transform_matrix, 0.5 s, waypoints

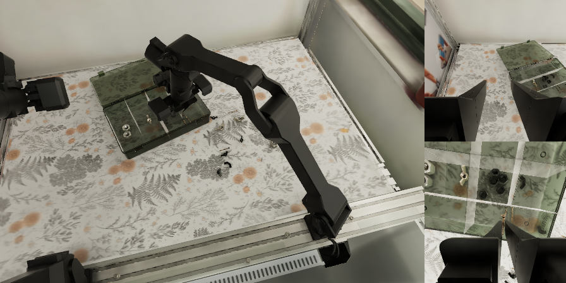R 406 -15 80, 13 9 -99, 43 -90 -3, 2. L 352 300 282, 74 -1 -67, -2 -100 -1, 35. Camera -119 7 716, 52 -12 -84, -23 -97 0
right matrix: 0.893 0.430 0.133 0.406 0.420 -0.903 0.092 -0.015 0.160 -0.026 -0.987 0.080; gripper: 0.002
left matrix: 0.668 -0.022 0.744 0.352 -0.023 -1.000 -0.009 0.300 0.744 -0.011 -0.669 0.282; gripper: 0.035

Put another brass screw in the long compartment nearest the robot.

right matrix: 0.902 0.408 0.142 0.416 0.398 -0.912 0.097 -0.019 0.169 -0.030 -0.985 0.081; gripper: 0.000
left matrix: 0.669 -0.022 0.743 0.352 -0.023 -1.000 -0.009 0.300 0.743 -0.012 -0.670 0.282
